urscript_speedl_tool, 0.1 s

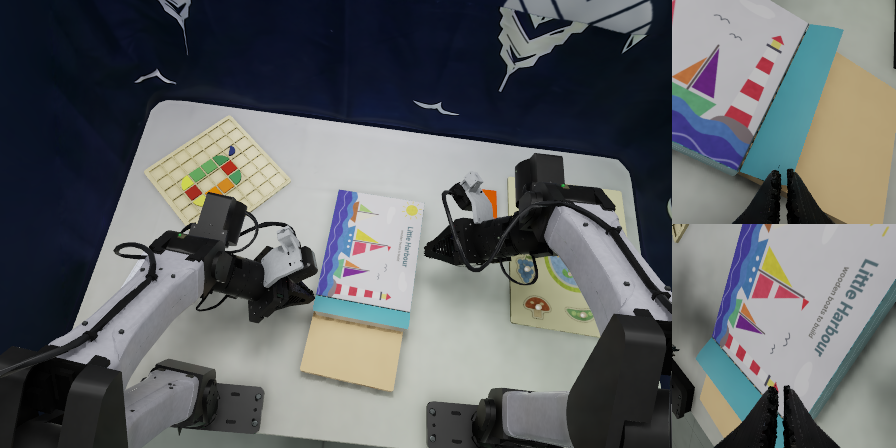R 164 676 258, -68 72 11, 72 65 23, 6. L -39 704 188, 77 63 -7, 18 -31 -93, 6. Camera 793, 1 91 41, 100 -1 0

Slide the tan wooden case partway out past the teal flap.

speedl(in_tool([-0.061, -0.057, 0.046, -0.09, -0.03, -0.08]), a=5) # right
rq_move(255) # right
speedl(in_tool([-0.003, 0.057, 0.049, 0.06, -0.04, 0.54]), a=5) # left
rq_move(255) # left
